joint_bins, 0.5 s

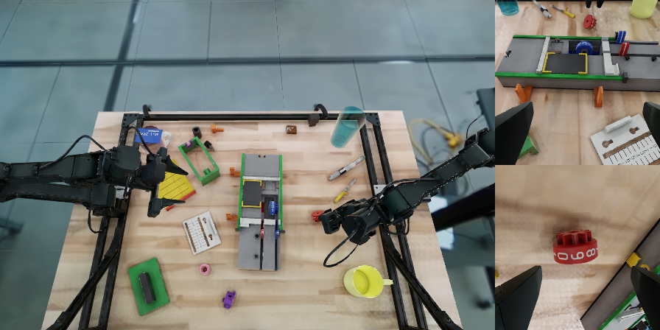R joints 29 60 29 -37 23 -87, -37 -239 73, 18 49 -85, -39 83 40, 64. L joints 4 39 32 -26 4 3, 11 196 195, 1 -85 -53, -100 -1 0, 80. Camera -262 10 937, 42 0 -91, 0 -100 -1

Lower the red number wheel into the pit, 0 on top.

127 129 124 132 128 117 200 128 128 128 128 128 128 255
